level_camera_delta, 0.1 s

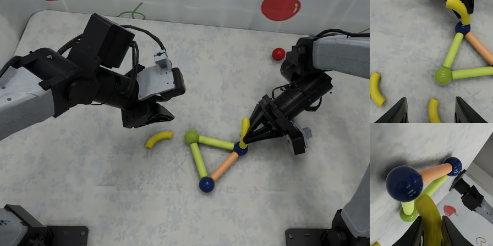R 137 610 240, -73 51 -46, -2 -69 -73, 18. L -40 528 271, 65 75 12, 19 0 -98, 42. Camera 678, 0 91 41, 100 1 0

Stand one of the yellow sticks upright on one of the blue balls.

R499504501501500500486 L500500500500500500499
